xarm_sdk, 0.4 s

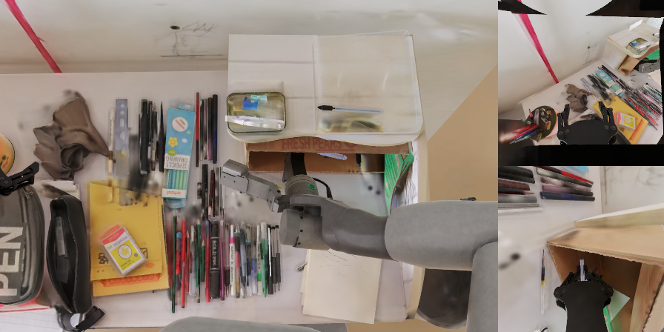R 485 -22 21, 74 13 -66, 67 -7 74, 7. L 356 425 207, 73 -35 -58, -40 -92 4, 72. Camera 117 15 1159, 27 3 -96, 12 -99 0
right.set_servo_cartesian([485.2, -22.1, 21.4, 131.6, -8.0, 93.0])
right.set_gripper_position(84)
left.set_servo_cartesian([355.9, 425.2, 207.4, 176.1, -54.2, -20.4])
left.set_gripper_position(850)

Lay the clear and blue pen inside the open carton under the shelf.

right.set_servo_cartesian([483.7, -20.5, 21.1, 131.6, -8.2, 93.2])
right.set_gripper_position(236)
